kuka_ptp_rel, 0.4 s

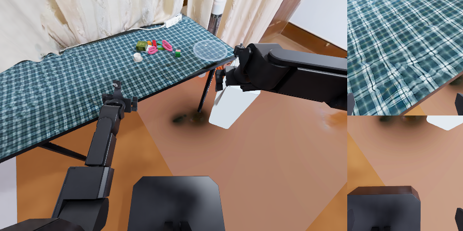R joints -65 41 84 -114 -74 -72 71, 541 -191 205, 25 -1 -97, -1 -100 1, 99. L joints 6 -8 -1 87 0 -1 -35, 607 260 62, 84 6 -54, -2 -99 -14, 99. Torso joints 60. Base. Camera 216 24 573, 50 -1 -87, 0 -100 1

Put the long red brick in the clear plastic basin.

SET_base({forward 19.1, left 1.4, turn_left 0.65})
